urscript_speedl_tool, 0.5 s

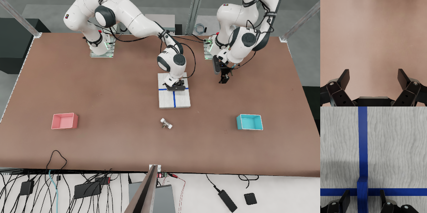R 104 971 475, 0 100 0, -100 0 -3, 51. L 419 864 505, 0 100 0, -3 0 100, 88. Camera 1034, 0 95 31, 100 0 0

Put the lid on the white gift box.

speedl(in_tool([-0.032, 0.047, -0.167, 0.00, 0.00, 0.00]), a=5) # right
rq_move(111) # right
speedl(in_tool([0.000, 0.000, 0.000, 0.00, 0.00, 0.00]), a=5) # left
rq_move(0) # left
